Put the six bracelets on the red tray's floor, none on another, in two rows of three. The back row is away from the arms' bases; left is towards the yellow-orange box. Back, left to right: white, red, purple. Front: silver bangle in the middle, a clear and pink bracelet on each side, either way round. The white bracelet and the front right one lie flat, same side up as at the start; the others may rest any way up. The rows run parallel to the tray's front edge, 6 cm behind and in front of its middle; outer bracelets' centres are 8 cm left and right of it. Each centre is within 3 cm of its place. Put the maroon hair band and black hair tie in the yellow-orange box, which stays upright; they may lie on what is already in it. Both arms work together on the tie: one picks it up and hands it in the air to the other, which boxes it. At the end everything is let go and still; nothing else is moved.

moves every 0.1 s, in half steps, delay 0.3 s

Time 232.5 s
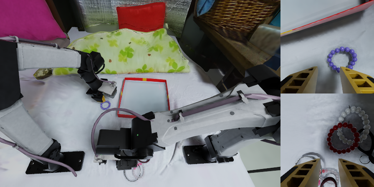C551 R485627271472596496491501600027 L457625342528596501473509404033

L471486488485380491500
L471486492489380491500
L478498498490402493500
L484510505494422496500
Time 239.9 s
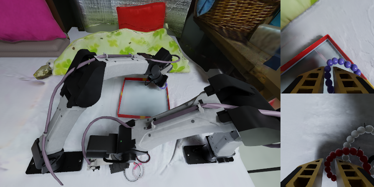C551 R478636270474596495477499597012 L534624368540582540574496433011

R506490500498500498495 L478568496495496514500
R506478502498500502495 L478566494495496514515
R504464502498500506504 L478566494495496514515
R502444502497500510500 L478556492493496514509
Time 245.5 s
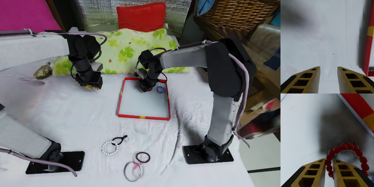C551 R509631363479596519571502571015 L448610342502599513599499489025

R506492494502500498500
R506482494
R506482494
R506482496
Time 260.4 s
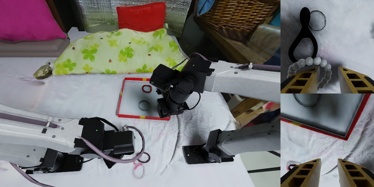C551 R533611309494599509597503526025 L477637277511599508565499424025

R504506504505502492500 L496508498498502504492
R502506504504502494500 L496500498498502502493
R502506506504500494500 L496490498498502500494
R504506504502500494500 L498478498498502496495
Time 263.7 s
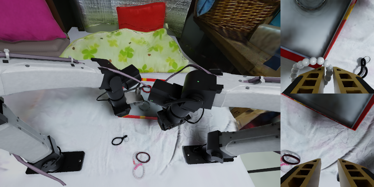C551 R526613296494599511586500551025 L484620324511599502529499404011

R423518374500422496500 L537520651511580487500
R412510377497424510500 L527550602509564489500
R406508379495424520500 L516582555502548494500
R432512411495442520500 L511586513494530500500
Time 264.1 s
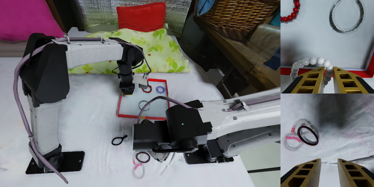C551 R516621273495600508556496583025 L490621353511599498492499400011

R450516440495458516500 L508574495490518501500
R472506470495476510500 L503544488490508501500
R491504487498486502500 L503526490492504499500
R500502494498492498500 L503518490494502500500
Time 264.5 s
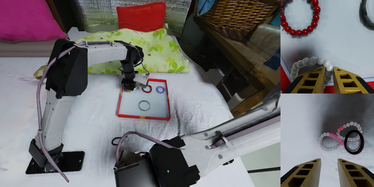C551 R503625257482598502526502597025 L491631361511599497474500404011

R500500494 L503518490
R500500494 L503516490494500500515
R500500494 L503516490494500500515
R498500494 L501510492496500500510
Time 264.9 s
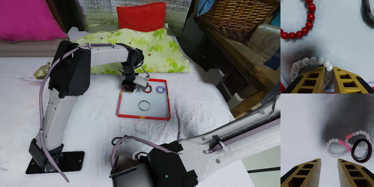C551 R502625256481598501521503598025 L491632361511599496472499404011

R498498496 L500502494
L500488494500500498500
R498496498 L500478496
R498496498 L500480496
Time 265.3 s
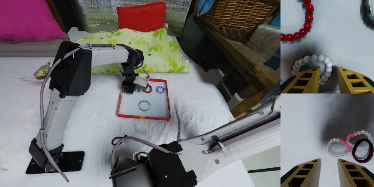C551 R503626256482598500520503598025 L492633360512599495472498404026

R498496500 L500480498
R498496500 L502480500
R496496500 L502480500
R496496500 L502480500
R496496500 L502480500
R496496500 L502480500
R496496500 L502480502
R496496500 L502480502
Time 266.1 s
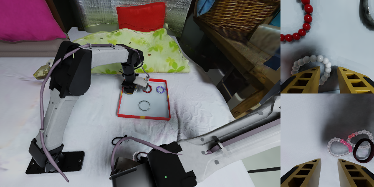C551 R503626255482598500520504598025 L491633360512599494472498404026

R496496500 L502482502
L504484502
L502492502
hold
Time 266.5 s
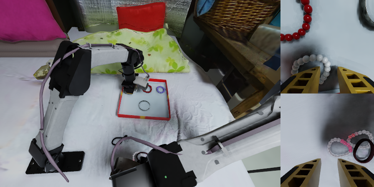C551 R502625255482598500520504598025 L492632360512599495472498404026

hold
hold
R494514500500504498500 L500492498502500500500
R486530499500508498500 L500482500504500498500
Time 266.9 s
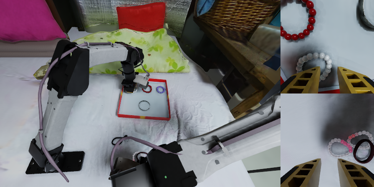C551 R502625255482598500520504598025 L492631360513599496472499404026

R490548499502508494500 L500464500506500496500
R496556502505506490500 L500452498506500496500
R502552504505504488500 L466448477492492503500
R504548504505504490500 L435448459477486508500
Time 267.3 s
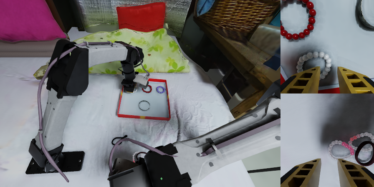C551 R501629255483599500521503598025 L492628360514599497472501404026

R502536504502504494500 L396456442486474499500
R502528504502504496500 L376464439503466486500
R504520504 L356472414505462484500
R504516504 L353480403499462486500
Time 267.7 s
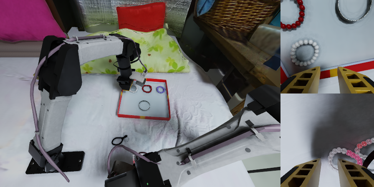C551 R501636255489599502522500598025 L483619354512599490477493403026

R504512504502504498494 L359494402493464489500
R504508504502504498494 L364502406491466489500
R504506504502504500488 L397508424493474491500
R504504504502502500489 L424512436492484493500
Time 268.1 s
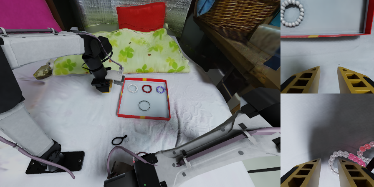C551 R500637255489599502522500598023 L457610340522597501498501400026

R504506504502502500491 L463520459490496495500
R504506504502502500494 L484526471488500499500
R504498504500502502495 L497528480488502499500
R504488504500502504495 L497530480488502501500
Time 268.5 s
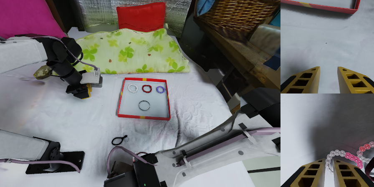C551 R500637255489599503522500598008 L442607331527596506512503401026

R504476502500502506495 L497530482488502501500
R504464502497502510504 L497530482488502501500
R502444502497502514500 L497524486490500501500
R502434502495502516500 L499518492492500499500
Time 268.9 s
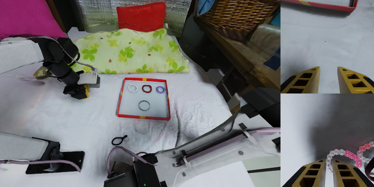C551 R500636255489599502522500598008 L442608331527596505511502401026

R500424502495502516500 L498512496
R496416502495502516500 L500508500
R492436499497502514500
R488458497497502512500
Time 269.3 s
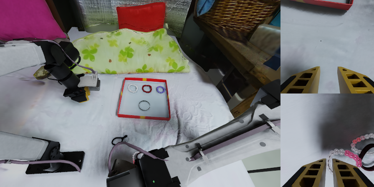C551 R502628255485599501522502598008 L442610329527596501511498401026

R496480500497502508500
R498486502
R498488502
R498486502
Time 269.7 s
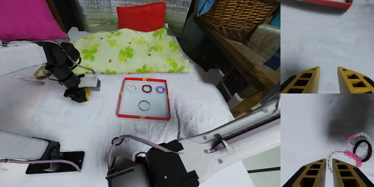C551 R501622255481598500522504597008 L442611329527596501511497401026

R500490502
R500494502
hold
hold
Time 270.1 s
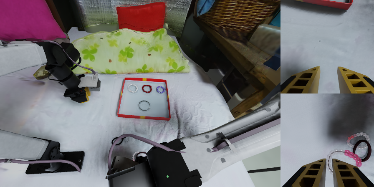C551 R500620255479598499522506597008 L442611329527596500511497401026

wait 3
R502504500
R502504500
R504504502
R504504502
R502504532504492496500
R498504562508482495500
R494502608511464491500
R496502636511448489500
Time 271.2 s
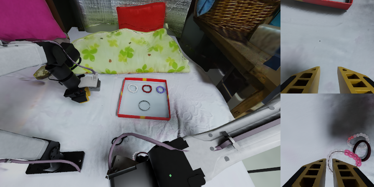C551 R500620255478598499522506597008 L442611329527596500511497401026

R493502650507434492500
R485500647502424498500
R482498645498418502500
R474498642496416504500
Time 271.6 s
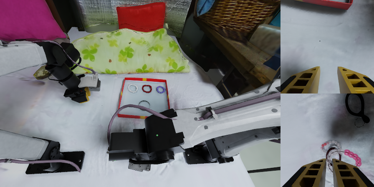C551 R499621282482598502509499600008 L442611329527596500511497401026

R470498642492414505500
R468500642486414505500
R466508640495416516500
R462514638504418530500
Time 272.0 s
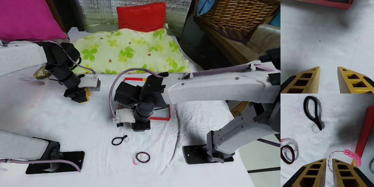C551 R498621309484599495479502598008 L442611329527596500511497401026

R474546588500434524500
R474574550495450514500
R481576513490468503500
R482562497488480501500
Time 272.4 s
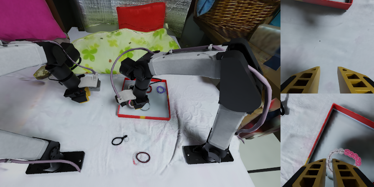C551 R496625332479597490451498587008 L442611329527596500511497401026

R482530497492488503500
R484516495492492503500
R486512495494494504500
R486510497494494504500
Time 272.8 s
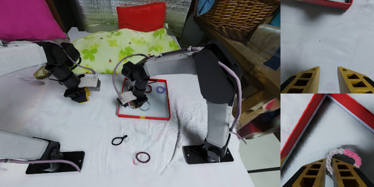C551 R495633332481597486444501583008 L442611329527596500511497401026

R486510497494494504519
R486508497494496504519
R488502497494496504511
R492492499
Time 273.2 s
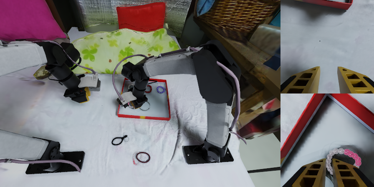C551 R495634332481597485443501582015 L442611329527596500511497401026

R492480499500498506500
R492474499502498506500
R496476498
R496476500
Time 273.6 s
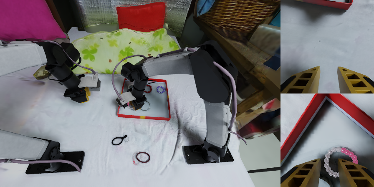C551 R494634332479597484442501581025 L442611329527596500511497401026

R496476500
R494476500
R494476500
R494476500
R494478502504500506500
R494480504504500506500
R496488504
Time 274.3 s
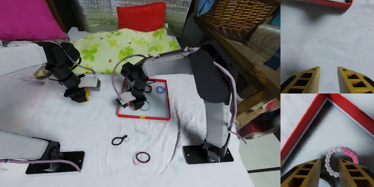C551 R494633332479596483442501581025 L442611329527596500511497401026

hold
hold
hold
R500492500
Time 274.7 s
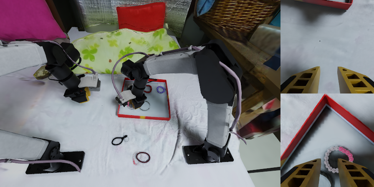C551 R493630332477596484442499581025 L442611329527596500511497401026

R500482500502500502500
R500466502504500504500
R500452500508500507500
R524444496502520496500 L526504480500512500500
R551442492495542484500 L551508460500526500500
R585454490496570478500 L592514424500544500500
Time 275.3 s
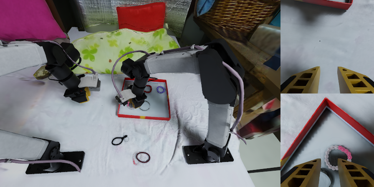C551 R494625332476596486442497581025 L442611329527596500511497401026

R607466496502592476500 L615520400502558500500
R631480489504606474500 L624520387502562500500
R641492484502614474500 L624522387500560502500
R642498482498612474500 L620524386500560502500
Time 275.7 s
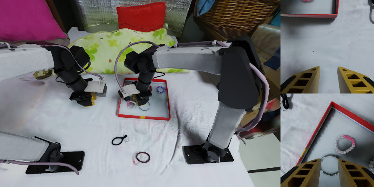C551 R505614329477597491469501595025 L458613318527596493482498402026

R638500482496610472500 L620528388498558504500
R611506488496590476500 L620532390497558508500
R585512492496572478500 L626524397499560508500
R556520496495546482500 L631516405504558496500
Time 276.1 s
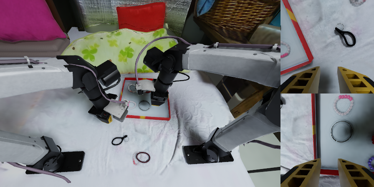C551 R522610326483599500515502599025 L478616302523596485449498414026

R538524497497528486500 L631518409507558488500
R528524496497516488500 L597524431507544486500
R524524496497512488500 L568530449507532486500
R522522496497508488500 L532518472505518490500
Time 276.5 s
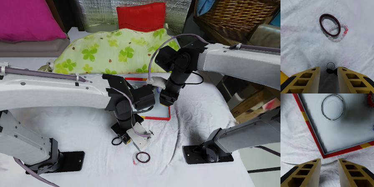C551 R530608325488599502540503591025 L500621285515596477423497436026

R522524496499508488500 L513508487504510496500
R520520497499506490500 L503504492502506498500
R512512501498504494500 L503502492
R506504502 L502504494
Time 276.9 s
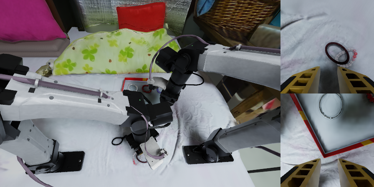C551 R532610324491600502544503590025 L508624279518596477416503446026

L500504494
L498504494
L498504496
L496504498
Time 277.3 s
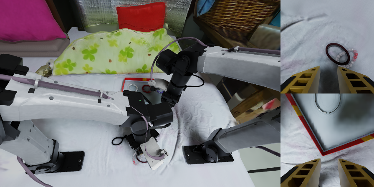C551 R533611325492600502545502589025 L509624279518596477415503447026

L496504500
L496504502
L496504502
L496504502
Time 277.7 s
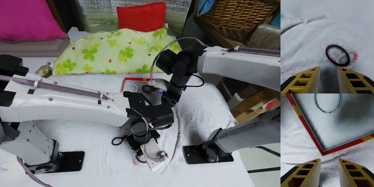C551 R533611325493600502545502589025 L509624278518596477415504448026

L496504502
L496502502
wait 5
L521516487500502502500
L540530473500506504500
L538538477500504506500
L533526490
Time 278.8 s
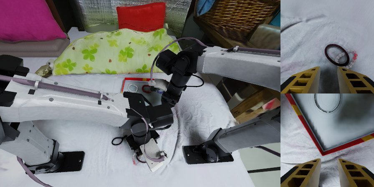C551 R533611325493600502545502589025 L509627277516596477414502449026

L528508502500496498500
L524504504
L522502504
L524498504
